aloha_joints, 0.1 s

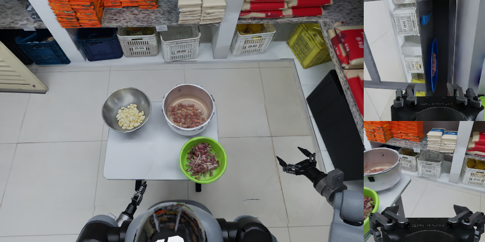R joints -142 48 112 121 55 -31 -49, 301 -471 410, 77 30 -57, 36 -93 0, 102. L joints 114 -63 -15 -84 -98 3 47, 226 169 38, 88 -44 -17, 15 -7 99, 59. Camera 57 -15 1344, 38 -2 -92, -2 -100 1
[1.998, -1.105, -0.267, -1.470, -1.709, 0.047, 0.825, 0.58, -2.480, 0.837, 1.950, 2.103, 0.958, -0.549, -0.860, 1.00]

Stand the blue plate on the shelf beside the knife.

[2.024, -1.098, -0.276, -1.483, -1.713, 0.044, 0.832, 0.58, -2.480, 0.837, 1.950, 2.103, 0.958, -0.549, -0.860, 1.00]
